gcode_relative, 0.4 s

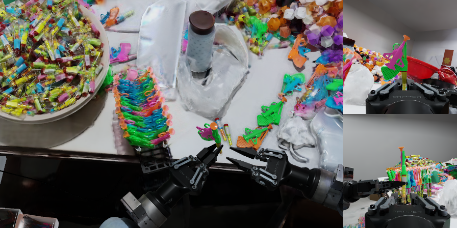R 538 -77 86, 27 96 4, 96 -27 -6, 25. L 546 -42 103, 73 -66 16, -68 -69 23, 10. Camera 112 24 1093, 46 4 -89, 9 -100 0

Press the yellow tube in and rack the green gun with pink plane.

T1 G91 G1 X-2.1 Y-4.2 Z-1.0 A-0.5 B-0.1 C0.3 S25.3
T2 G91 G1 X-10.6 Y20.7 Z-4.1 A1.7 B-0.7 C3.9 S0.0
